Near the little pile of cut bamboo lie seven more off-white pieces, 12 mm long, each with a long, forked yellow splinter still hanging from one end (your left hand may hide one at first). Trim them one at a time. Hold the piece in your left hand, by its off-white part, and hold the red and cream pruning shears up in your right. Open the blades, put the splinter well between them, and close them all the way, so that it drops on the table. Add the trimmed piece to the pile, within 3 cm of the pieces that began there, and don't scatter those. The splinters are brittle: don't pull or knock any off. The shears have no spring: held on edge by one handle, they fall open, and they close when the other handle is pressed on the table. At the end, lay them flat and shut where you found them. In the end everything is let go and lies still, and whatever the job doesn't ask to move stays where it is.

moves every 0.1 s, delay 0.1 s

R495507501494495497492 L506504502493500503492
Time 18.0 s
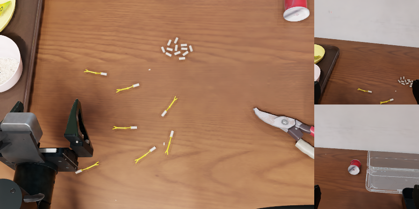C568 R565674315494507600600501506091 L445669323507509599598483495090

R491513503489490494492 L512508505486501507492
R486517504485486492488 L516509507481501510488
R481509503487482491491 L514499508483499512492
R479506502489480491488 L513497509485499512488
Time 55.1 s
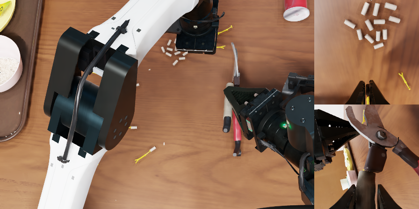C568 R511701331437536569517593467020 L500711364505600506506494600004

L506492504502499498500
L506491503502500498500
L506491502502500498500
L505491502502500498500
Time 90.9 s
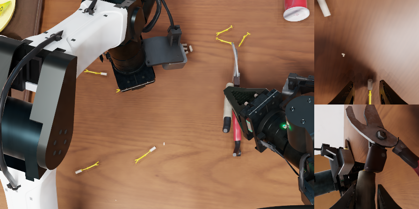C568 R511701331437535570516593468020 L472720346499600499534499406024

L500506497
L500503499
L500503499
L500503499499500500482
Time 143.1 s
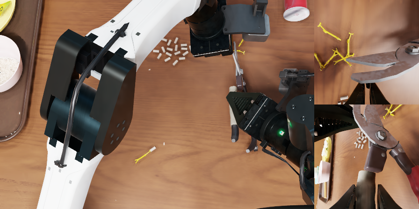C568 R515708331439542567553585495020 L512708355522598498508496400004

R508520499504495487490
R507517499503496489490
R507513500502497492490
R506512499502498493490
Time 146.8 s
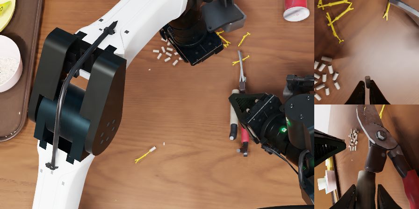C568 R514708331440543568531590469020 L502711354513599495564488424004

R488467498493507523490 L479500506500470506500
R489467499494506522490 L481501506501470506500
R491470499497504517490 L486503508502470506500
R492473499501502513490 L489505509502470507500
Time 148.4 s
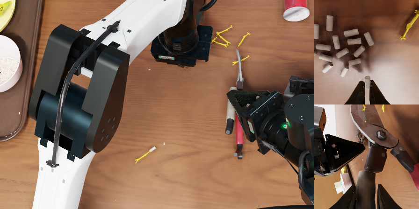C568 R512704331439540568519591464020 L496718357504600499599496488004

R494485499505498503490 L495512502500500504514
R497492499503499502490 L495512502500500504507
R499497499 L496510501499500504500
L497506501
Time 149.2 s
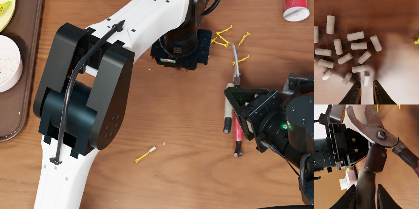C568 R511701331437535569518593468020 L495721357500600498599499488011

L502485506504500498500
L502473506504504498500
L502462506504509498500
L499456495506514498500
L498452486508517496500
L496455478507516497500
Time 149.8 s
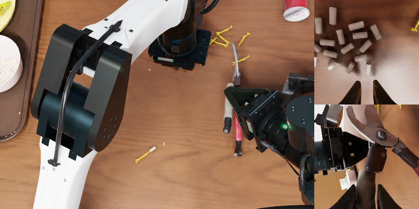C568 R511701331437535569518593469020 L493716353499600498598500480011

L495466472506516497506
L492477467504516497506
L490482463503516498500
L491482464504517498507
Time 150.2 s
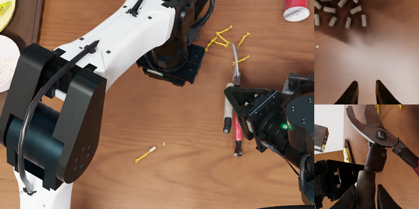C568 R511701331437535569518593469020 L490710342500600500594500466017

L492481463504517497506
L492482464504517498500
L491488464504517497500
L492493467504516497500
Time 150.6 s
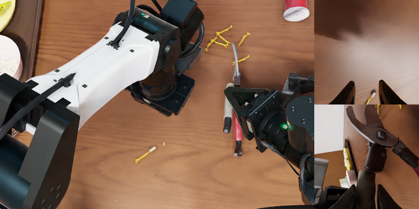C568 R511701331437535569518593469020 L486708329501600501588500452023

L492497469503515498500
L496496479503512498500
L499500487503512498500
L500503494504512498500
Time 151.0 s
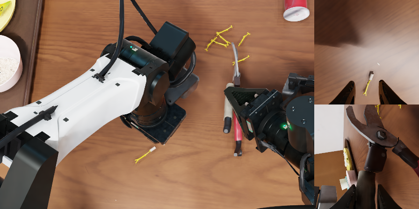C568 R511701331437535569517593469020 L483710320501600502582500442023

L500505495503512498500
L500504496503511498500
L501501498503509498500
L501500498502510498500
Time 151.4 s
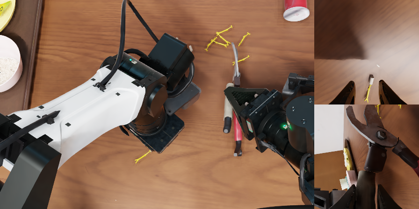C568 R511701331437535569517593468020 L483714319502600503576501435023

L501500499502511498500
L502502500502512498500
L501503500502513498500
L501501499501510499500
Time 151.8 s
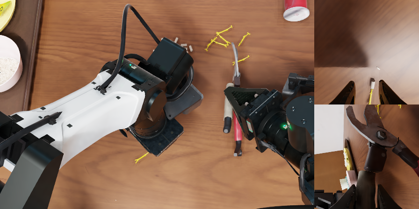C568 R511701331437535569517593468020 L483716319503600505570502429023

L500500498501507499500
L500499499501504499500
L501498498500503499500
L501497499
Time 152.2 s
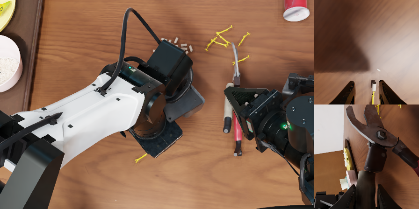C568 R511701331437535569517593468020 L483716319503600505567502426023

L501497499
L501497499
L501497500
L501497500
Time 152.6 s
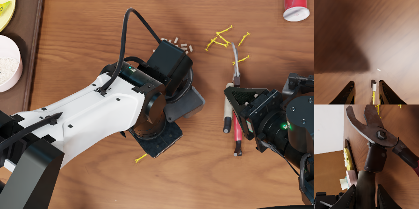C568 R511701331437535570517593468020 L483716319503600505566502425023

L501497500
L501497500
L501497500
L501498499
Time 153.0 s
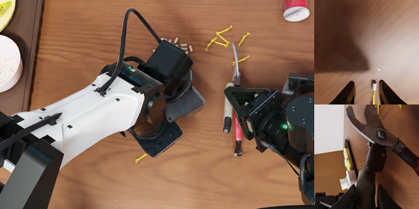C568 R511701331437535570517593468020 L483716319503600506565502424023

hold
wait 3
L499505496498500501500
L498509493497500502500
L497510493497501502500
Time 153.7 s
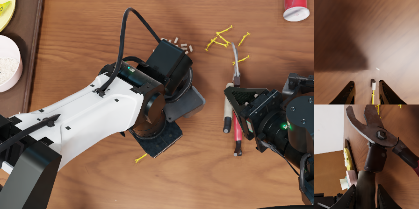C568 R511701331437535570517593469020 L483716318503600505565502424023

L497512492496501502500
L497512493496501503500
L497514493495501503500
L498513493495501503500
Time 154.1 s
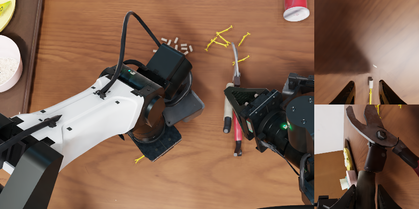C568 R511701331437535570517593469020 L482717316502600503565501424023

L497513494495500503500
L497513494496500503500
L497514494495500503500
L496515493495500503500
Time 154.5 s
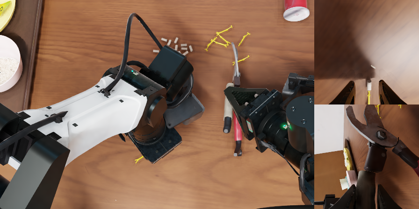C568 R511701331437535570517593469020 L482719316501600501565500424023

L497513494496500503500
L497510495497500502500
L498508497497500502500
L498508497497500502500
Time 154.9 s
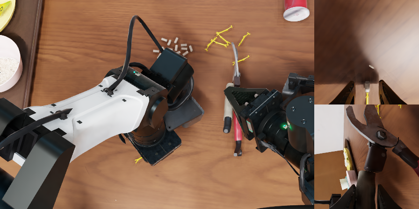C568 R511701331437535570517593469020 L481720315500600499565499424023

L499508498498500502500
L499507498
L499505499
L499503500
L499503500
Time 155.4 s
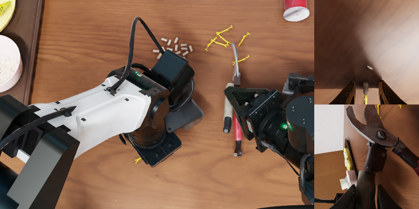C568 R511701331437535570517593469020 L481721314499600498565499424023

L499503500
L501499502501500500500
L502496503502500499500
L503491505504500498500
L504487507505500497500
L505482509507500496500
L506479510508500495500
L505477509507500496500
L504476506505500497500
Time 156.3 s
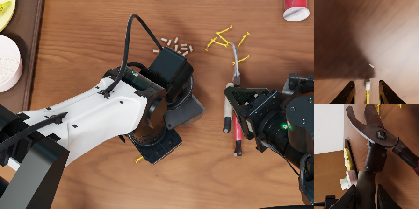C568 R511701331437535570517593469020 L482717316502600503565501424023

L504476507503500498500
L507475512504500498500
L509483515506500497500
L508491515506500496500
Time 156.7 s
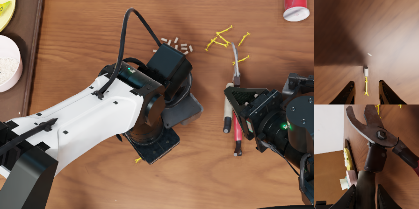C568 R511701331437535570517593469020 L481714315501600501565500424023

L506496512505500497500
L506497510504500497500
L504500508503500498500
L503503506503500498500
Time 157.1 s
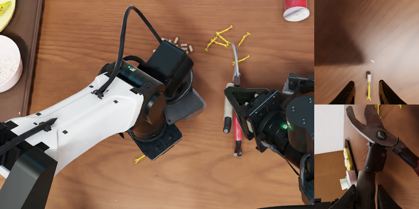C568 R511701331437535570517593469020 L483714317503600504565501424023

L502506505
L500507501
L499506500
L499504500
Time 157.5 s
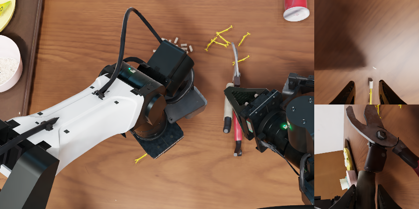C568 R511701331437535570517593469020 L483715318504600505565501424023

L500503501
L499502501
L500502501
L500502501
L499502500
hold
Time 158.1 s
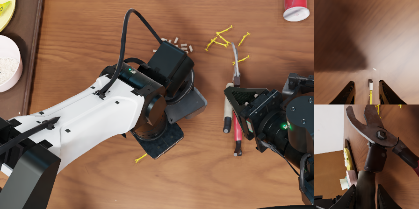C568 R511701331437535570517593469020 L484715318504600506565502424023

hold
hold
hold
L499504498498500501500
L497509496496500502500
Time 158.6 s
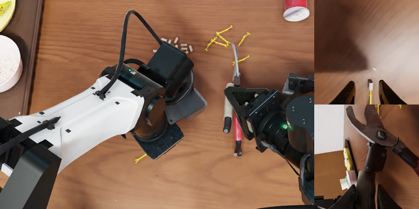C568 R511701331437535570517593469020 L483716318504600505565501424023

L497508496497500502500
L497507496497501502500
L497506496498501502500
L496507495497501502500
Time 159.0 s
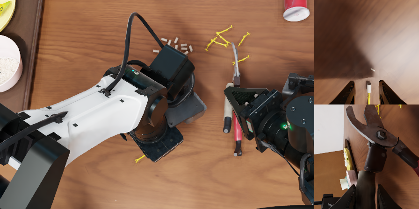C568 R511701331437535570517593469020 L482719316502600502564500423023

L496507496497500502500
L497506497497500502500
L497506497497500502500
L498505497
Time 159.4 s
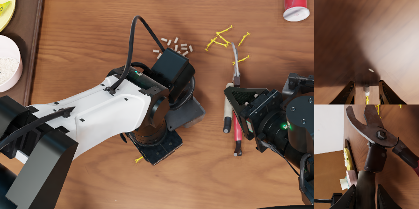C568 R511701331437535570517593469020 L481721315500600498564499423023

L498503498
L498503498
L498503498
L498503498
L498503498
L498503498
L498503498
L498503498
L498503498
L498503498
L499499500
L500496502501500500500
L502491504503500499500
L503487505505500498500
L504482507506500496500
L505477510508500495500
L506473510507500496500
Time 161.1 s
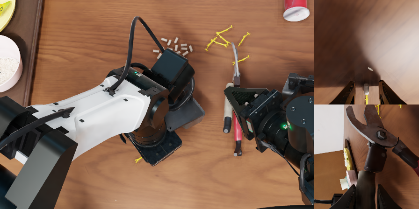C568 R511701331437535570517593469020 L482719315501600501564500423023

L504473507505500497500
L505473507504499498500
L507471512505499497500
L509478515506499496500
